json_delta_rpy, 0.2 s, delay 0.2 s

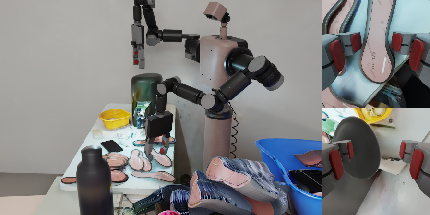R 344 -487 391, 0 0 -100, 0 -100 0, 106. L 422 89 19, 2 -20 -98, -97 -24 3, 56. Camera 945 1617 889, -32 -88 -34, -94 34 0

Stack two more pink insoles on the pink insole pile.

{"left": {"position": {"x": -0.5, "y": 0.6, "z": 18.9}, "grip": 0.52}}
